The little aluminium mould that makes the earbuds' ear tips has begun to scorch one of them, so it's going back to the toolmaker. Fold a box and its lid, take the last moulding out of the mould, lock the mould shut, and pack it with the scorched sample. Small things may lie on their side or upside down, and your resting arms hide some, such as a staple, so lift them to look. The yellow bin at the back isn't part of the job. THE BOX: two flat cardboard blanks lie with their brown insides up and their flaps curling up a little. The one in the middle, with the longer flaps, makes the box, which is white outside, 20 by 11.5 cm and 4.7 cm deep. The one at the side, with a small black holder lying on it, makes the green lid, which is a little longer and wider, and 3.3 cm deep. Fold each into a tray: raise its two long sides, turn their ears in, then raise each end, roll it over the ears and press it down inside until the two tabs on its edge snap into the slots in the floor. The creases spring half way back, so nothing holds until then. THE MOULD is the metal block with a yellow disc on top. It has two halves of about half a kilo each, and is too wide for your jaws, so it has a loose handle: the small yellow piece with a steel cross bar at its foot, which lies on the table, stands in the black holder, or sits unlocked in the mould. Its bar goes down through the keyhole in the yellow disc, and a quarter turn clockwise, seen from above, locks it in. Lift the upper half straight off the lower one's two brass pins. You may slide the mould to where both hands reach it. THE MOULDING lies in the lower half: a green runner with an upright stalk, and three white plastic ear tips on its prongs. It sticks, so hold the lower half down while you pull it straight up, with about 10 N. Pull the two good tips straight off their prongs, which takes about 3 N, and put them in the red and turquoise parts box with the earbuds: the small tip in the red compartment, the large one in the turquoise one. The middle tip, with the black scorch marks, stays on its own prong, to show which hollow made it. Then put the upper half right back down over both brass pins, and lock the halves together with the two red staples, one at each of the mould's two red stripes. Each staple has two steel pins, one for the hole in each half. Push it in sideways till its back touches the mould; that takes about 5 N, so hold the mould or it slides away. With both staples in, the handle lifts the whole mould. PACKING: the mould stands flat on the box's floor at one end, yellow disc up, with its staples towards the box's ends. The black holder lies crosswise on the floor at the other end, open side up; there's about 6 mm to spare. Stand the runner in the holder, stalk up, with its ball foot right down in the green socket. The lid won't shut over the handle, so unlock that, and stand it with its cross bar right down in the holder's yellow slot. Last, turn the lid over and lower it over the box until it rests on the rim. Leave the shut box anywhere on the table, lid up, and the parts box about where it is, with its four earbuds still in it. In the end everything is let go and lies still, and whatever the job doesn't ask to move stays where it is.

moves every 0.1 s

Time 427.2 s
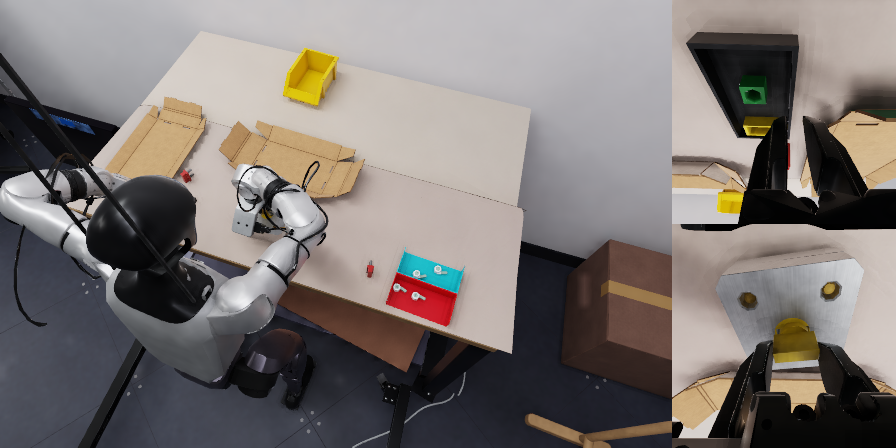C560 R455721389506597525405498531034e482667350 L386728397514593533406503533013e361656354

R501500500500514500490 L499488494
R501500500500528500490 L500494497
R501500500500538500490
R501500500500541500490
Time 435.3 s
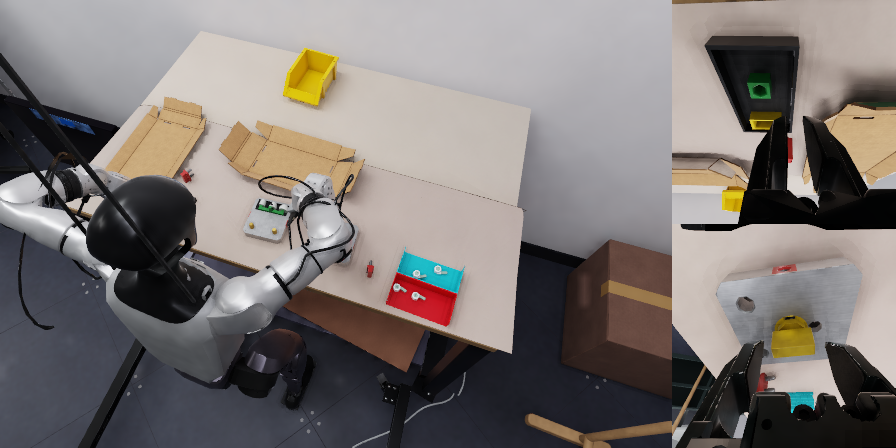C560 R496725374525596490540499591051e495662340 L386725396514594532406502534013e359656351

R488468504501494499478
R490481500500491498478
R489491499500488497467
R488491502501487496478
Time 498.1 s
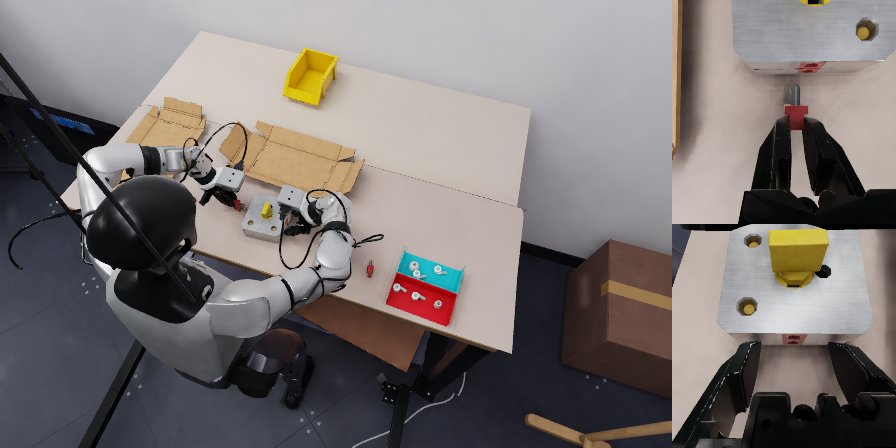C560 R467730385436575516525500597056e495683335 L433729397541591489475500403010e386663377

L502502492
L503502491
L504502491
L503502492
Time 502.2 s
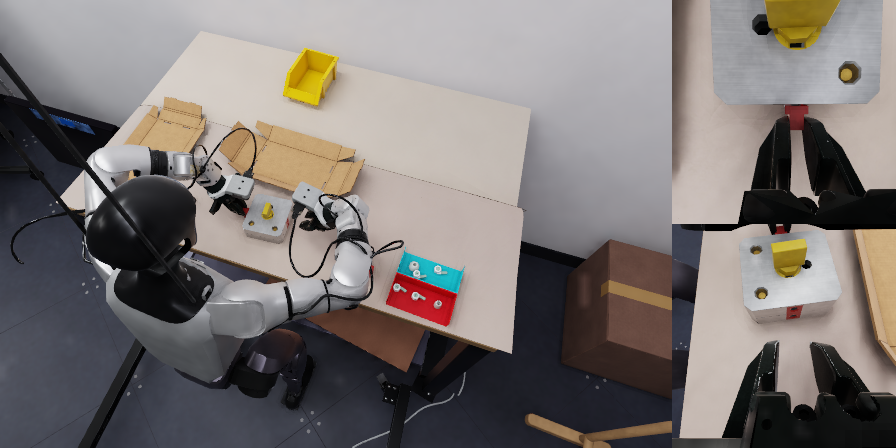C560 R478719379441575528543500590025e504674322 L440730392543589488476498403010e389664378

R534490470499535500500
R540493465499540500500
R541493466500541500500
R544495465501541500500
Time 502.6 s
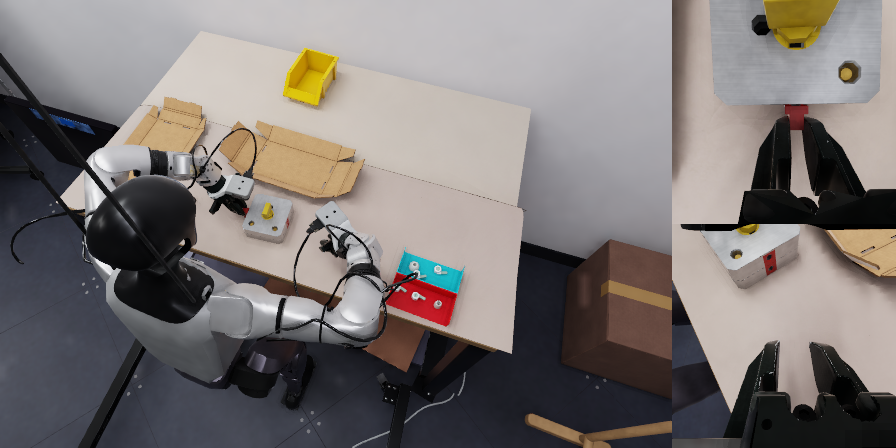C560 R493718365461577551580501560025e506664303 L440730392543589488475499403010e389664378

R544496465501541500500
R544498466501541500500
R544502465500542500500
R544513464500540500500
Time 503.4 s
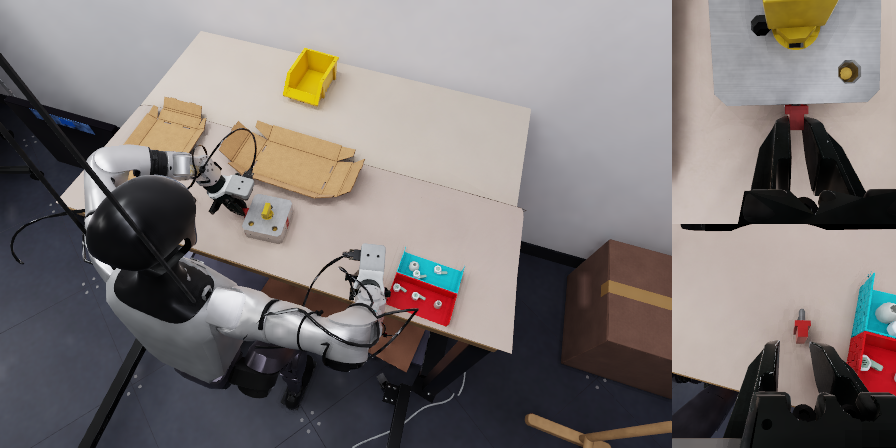C560 R514722349504575566600503491025e502653294 L440730392543589488475499403010e388664378

R510503490496502497500
R508503490496502498500
R508503490496502498500
R507503492497501498500
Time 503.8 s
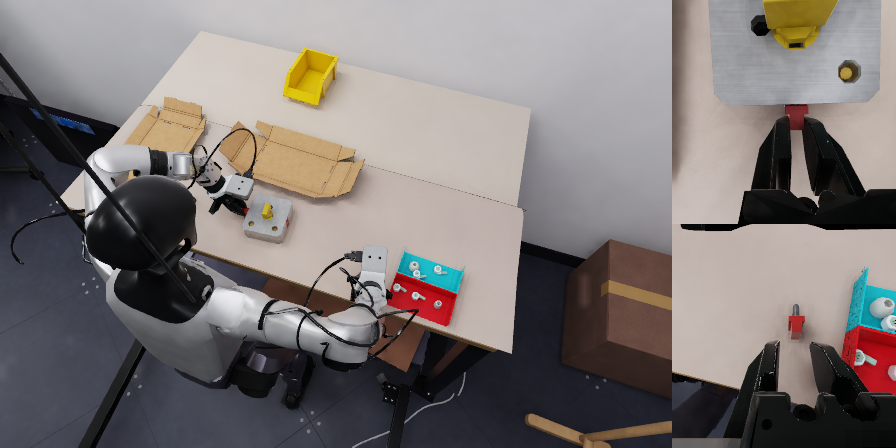C560 R516723347506576565599501489025e502652293 L440730392543590488475499403010e389664378

R505502495
R503501497
hold
hold
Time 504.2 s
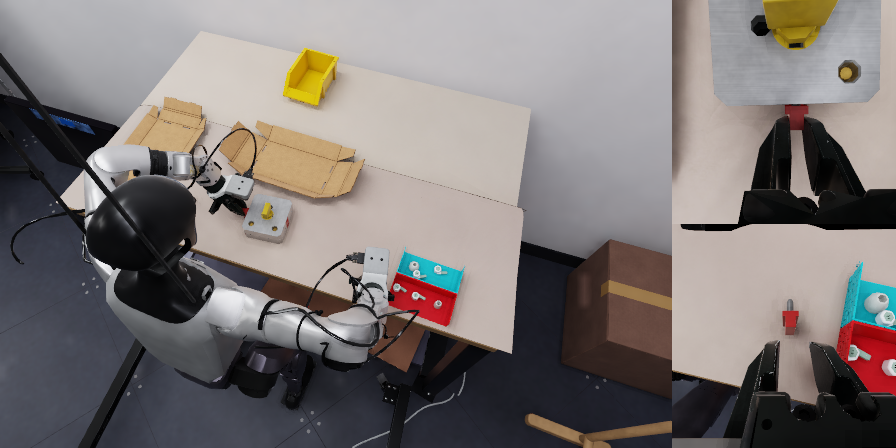C560 R517723346507577564599500489025e502653294 L440730392543590488475499403010e388664378

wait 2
R499505505
R499510509499499499500
R499511513
R500508514501498499500
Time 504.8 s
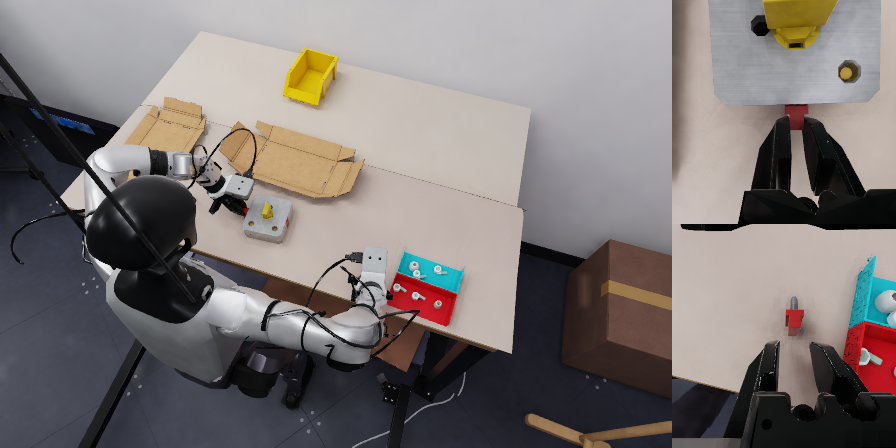C560 R516726348506578562599500490024e503655294 L440730392543590488475499403010e388664378

R500504509
R500502508
R500502509
R500503511
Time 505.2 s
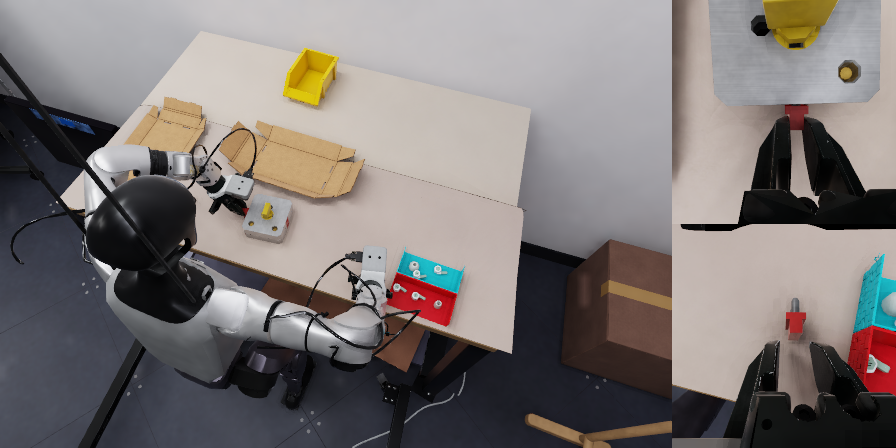C560 R516729350506578562600500490024e504658295 L440730392543590488475499403010e388664378

R500504511
R500503510
R500502509
R500499507501499499487
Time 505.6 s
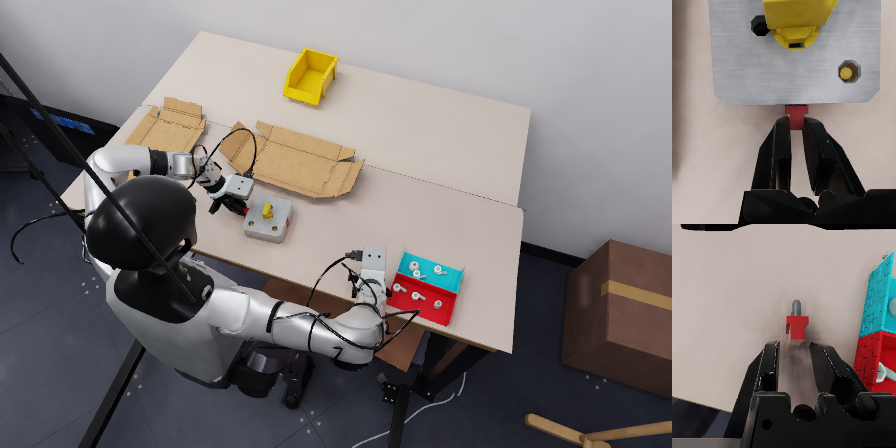C560 R517731351506579562600500490022e505660296 L440730392543590488475499403010e388664378

R500498507502499499487
R499497506502499500493
R499496506
R498496506
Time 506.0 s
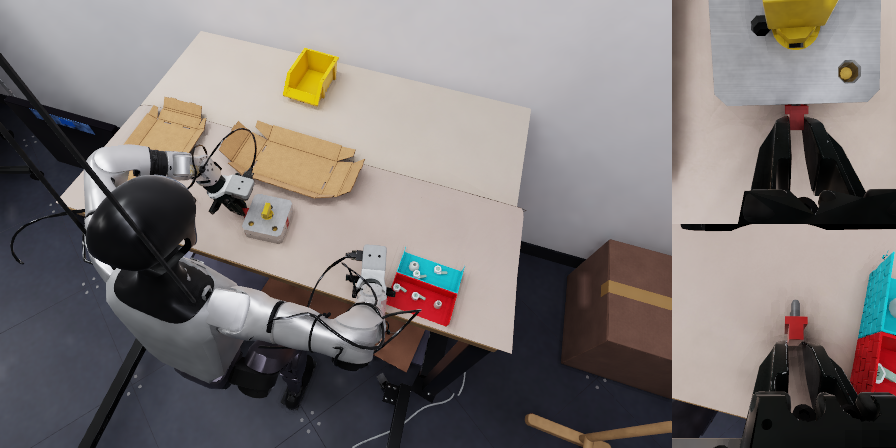C560 R517731351506579561600499491012e505661296 L440730392543589488475499403010e388664378

R499496506
R499497505502500500488
R498498504501500500488
R498499502501500500491
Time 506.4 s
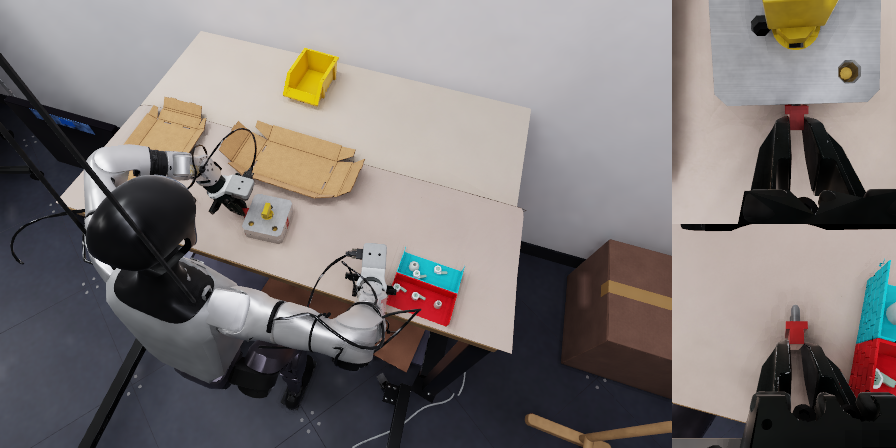C560 R517730352507578562600498491009e505661296 L440730392543589488475499403010e388664378

R498500502500499501491
R498500501500499501491
hold
hold
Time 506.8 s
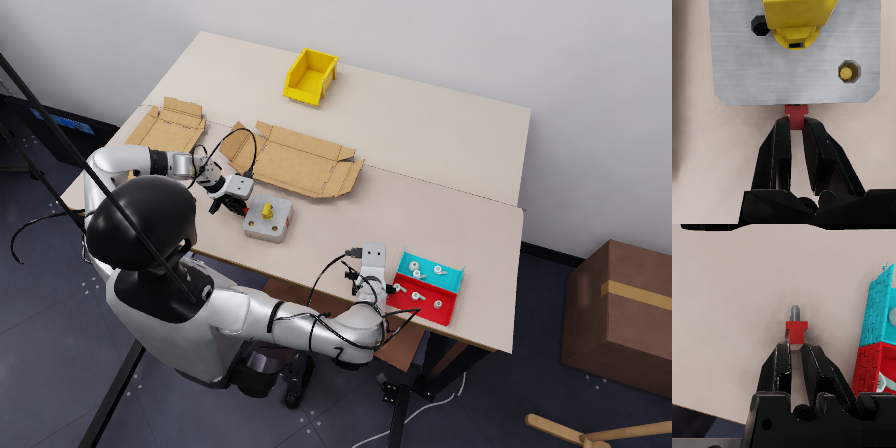C560 R516730353506578563600499492009e505660296 L440730392543589488475499403010e388664378

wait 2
R497488502500497500491
R494476504500494500491
R477481516500480500491
R461494526500467501491
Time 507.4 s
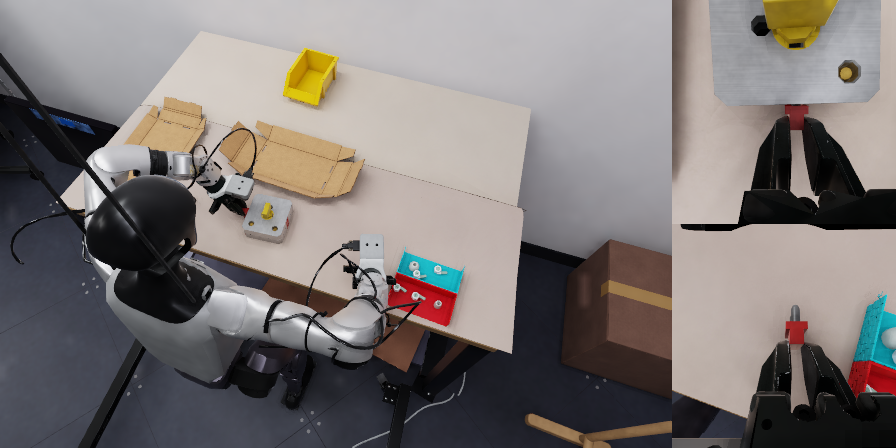C560 R512724356497577564600500506009e505658296 L440730392543589488475499403010e388664378

R453504531499458501491
R460505529499458498491
R463506528499458497491
R462506528499458497491
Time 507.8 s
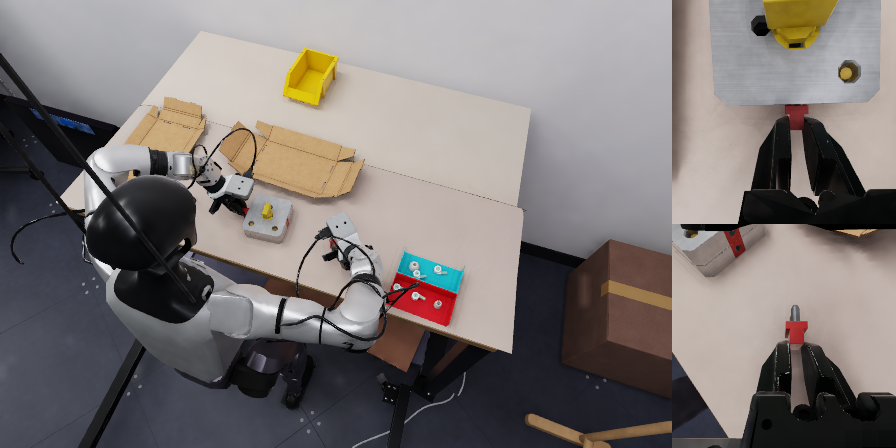C560 R495726368463576554583501556009e507668305 L440730392543589488475499403010e388664378

R464505528499458497491
R465506527499458498491
R464507527499458498491e484529555
R463506529499458498491e472527562
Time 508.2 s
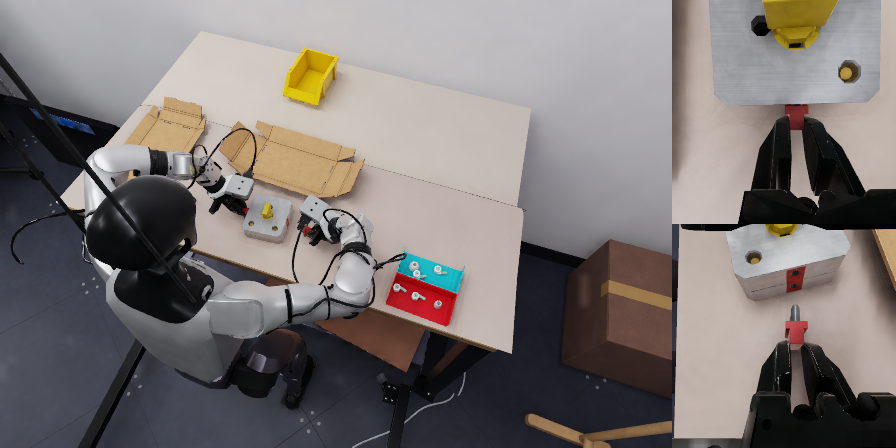C560 R479728378440576527543501590009e504677322 L440730392543589488475499403010e388664378

R481502520500475497491
R498499510501490497491
R507498501
R500497502
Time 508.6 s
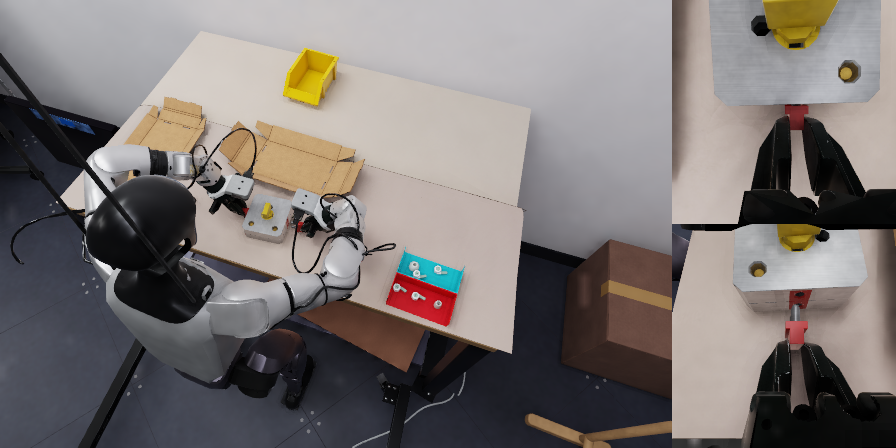C560 R476729381439577517529501596009e499681331 L440730392543589488475499403010e388664378

R499497502
R499497502
R499497502
R499497502
R499498502
R499498501
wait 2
R499501503500498500491 L500500500500499501491
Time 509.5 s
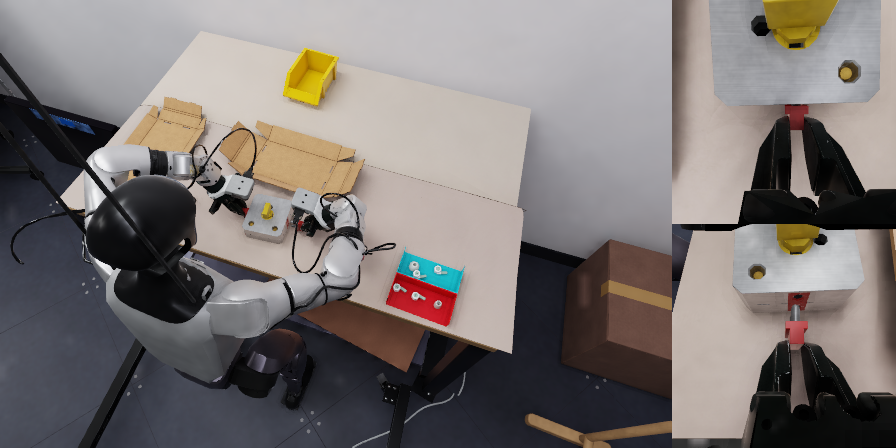C560 R476728381439577518528500596009e499681331 L440730392543589488475499403010e389664378

R497502504500497499491 L499501500500499502491
R497504505500496499491 L499501501500498503491
R498506503499496498491 L499502501500498504491
R499506502499497499491 L499502500500498503490
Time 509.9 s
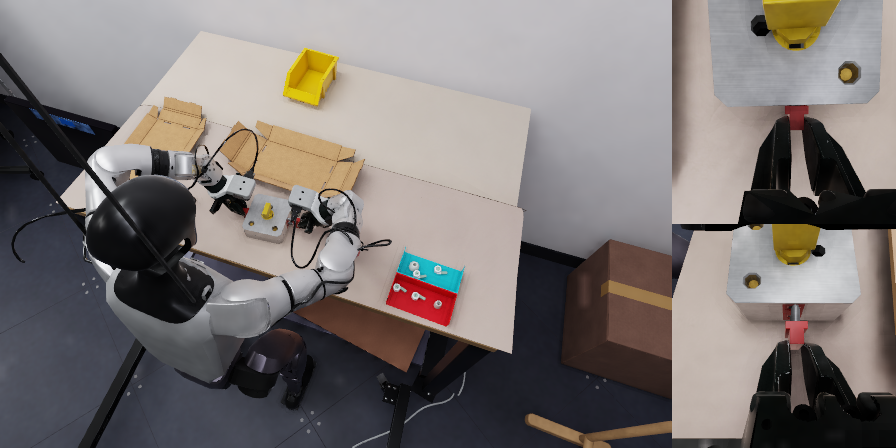C560 R474728383438577516524499597009e497681334 L440730392541591488475499403010e389664378

R501505499 L499502500
R501503498 L498502500
R500503498 L498502500
R501503498 L498501500
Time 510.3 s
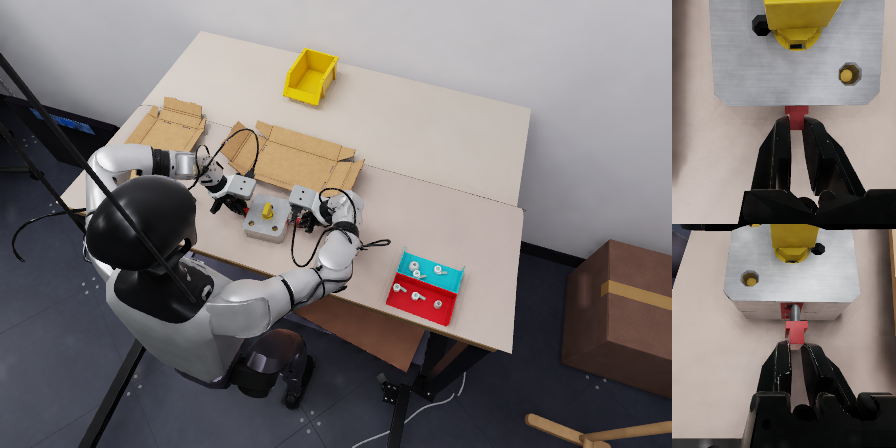C560 R474728384438577515524500597009e496682335 L440730392540591489476499403010e390664378

R501503498 L498501500
R500502498 L498502500
L499501500
hold
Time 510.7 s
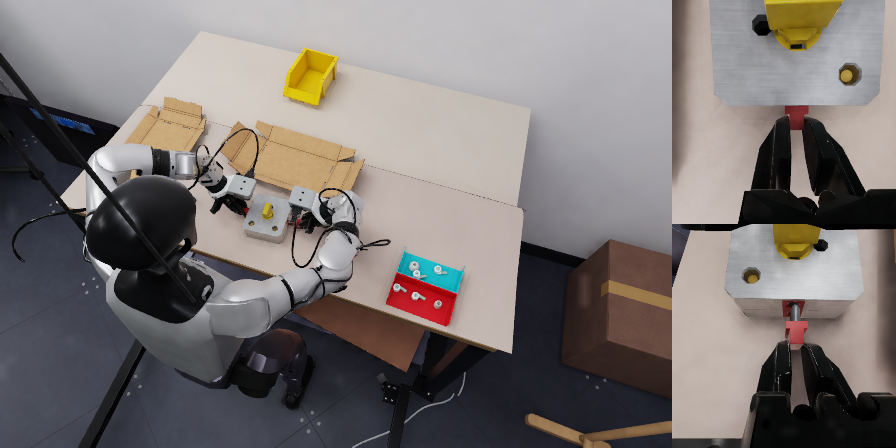C560 R474729383438577515523500597009e496682335 L440730392540591489476498403010e390664378

hold
hold
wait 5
R498500500
R496500501
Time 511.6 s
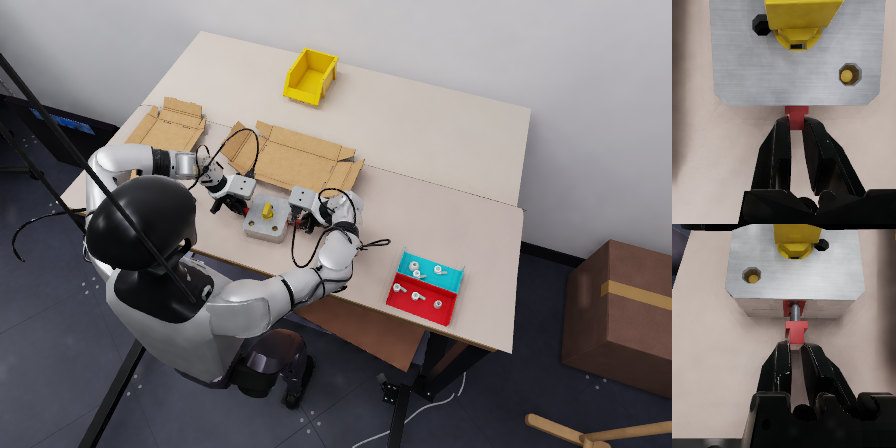C560 R474729383438577514523500597009e496682335 L440730392540591489476498403010e390664378

R495500501
R494501501
R491499502
R488498503
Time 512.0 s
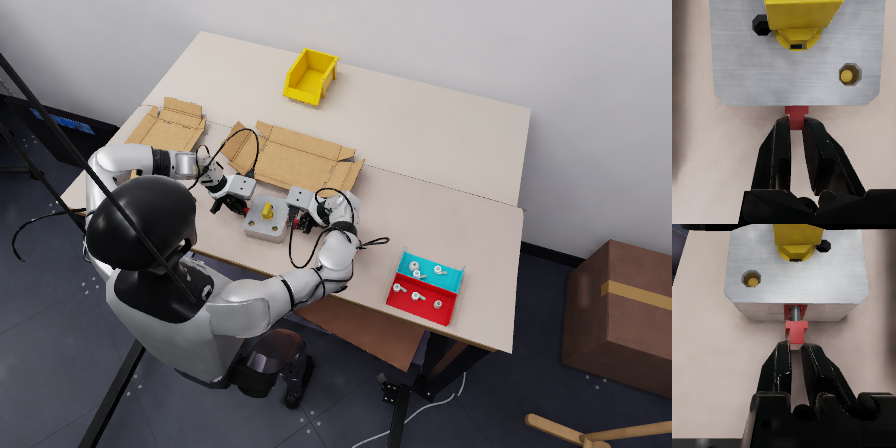C560 R473730383439578514524501597009e496682334 L440730392540591489476498403010e390664378

R486497504501499502491
R486495504501499503491
R487495504501499503491
R486494504502499504491
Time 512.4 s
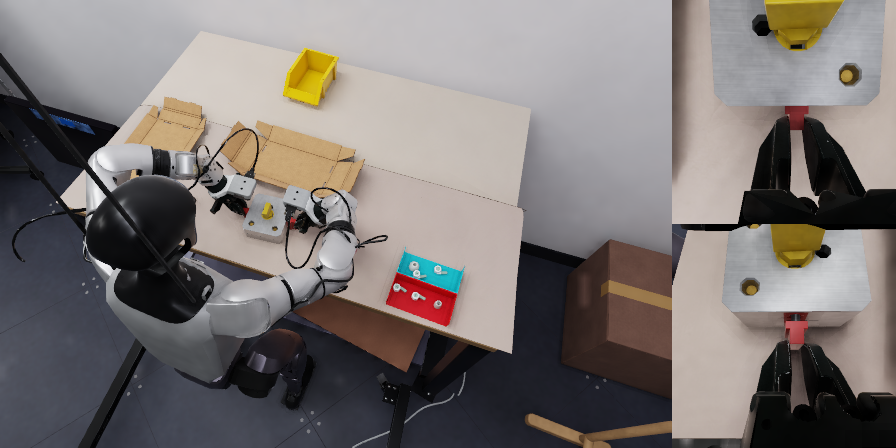C560 R472730383440579514525502597009e496681334 L440730392540591489476498403010e390664378

R483494505502498504491
R481493505503497505491
R482493505503497504491
R484493504503497504491
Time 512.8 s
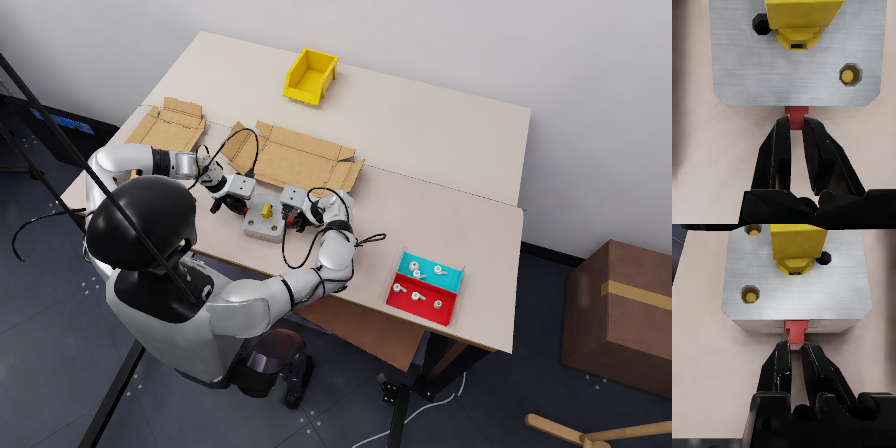C560 R470730384440578515526501597009e496682335 L440730392540591489477498403010e390664378

R488494503502497504491
R488493503502497504491
R488493503502497504491
R488493504503497504491
R488493504503497504491
R488493504503497504491
R488493503502497504491
R491495503502497503514 L500500500500501500514
R494496502502497502500
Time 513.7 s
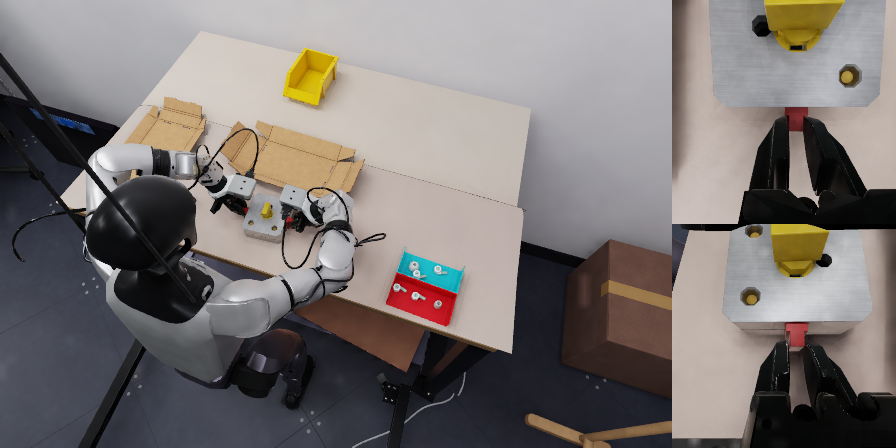C560 R469729384439578514524502597016e496682334 L440730392540591489476498403016e390664378

R499497501502497501511 L499499501500501500509
R507499501 L497498502500501500500
R516486499 L492486503
R525473496500501499500 L487475506
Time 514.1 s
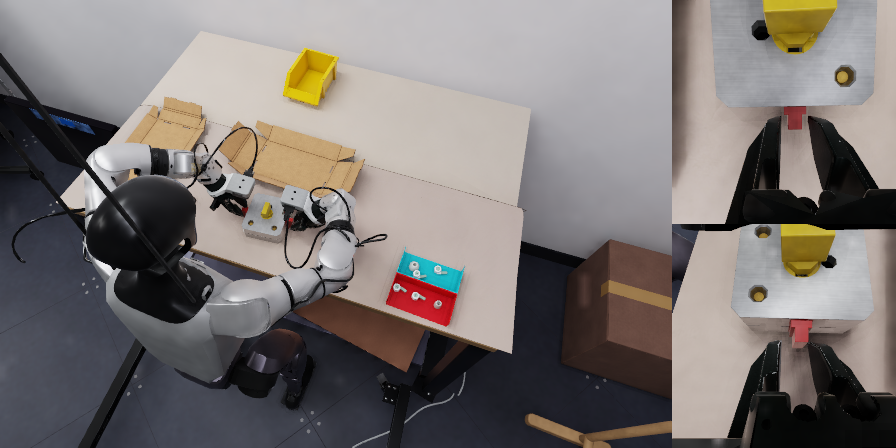C560 R472727383439578513522501597022e497680334 L439727392541591488475498403021e388663378

R513455497507493489510 L481473510501500499517
R492445498514483479510 L479479511499500498517
R480458498518476472506 L471483521498500495513
R481478496518475469500 L465482529498500493505
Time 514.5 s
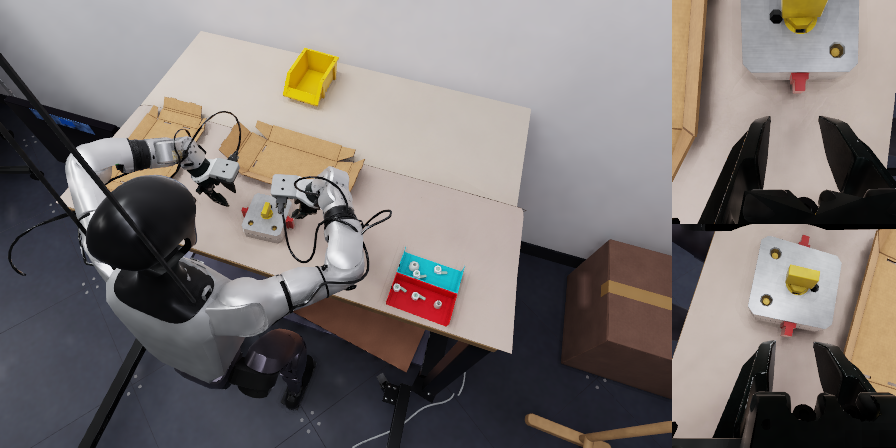C560 R472711382456588517502482598031e501668331 L431719397545588487476498403040e382659375

R483489497518476469500 L459481536499499491500
R485489498519476469500 L457481537498499491500
R485490499519476469500 L471486526500500494500
R485491500519476468500 L486491515501500497500
